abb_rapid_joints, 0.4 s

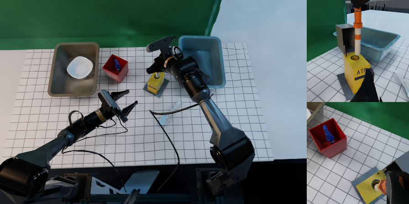R joints 23 106 -104 0 49 0, 463 -68 258, 62 31 -73, 45 -89 0, 7. L joints -18 91 -35 47 -55 -25, 332 46 187, 56 -82 -13, -82 -57 -1, 54. Camera 73 -32 878, 33 -2 -94, -3 -100 1
T_ROB_R: MoveAbsJ [23.5,105.6,-103.7,0.3,49.4,0.0], vmax, fine, tool0;
T_ROB_R: g_MoveTo 7.2;
T_ROB_L: MoveAbsJ [-17.8,91.2,-34.6,46.5,-54.7,-25.1], vmax, fine, tool0;
T_ROB_L: g_MoveTo 54.2;

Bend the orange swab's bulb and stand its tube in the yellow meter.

T_ROB_R: MoveAbsJ [23.4,107.0,-104.2,0.4,47.7,0.5], vmax, fine, tool0;
T_ROB_R: g_MoveTo 0.0;
T_ROB_L: g_MoveTo 54.8;
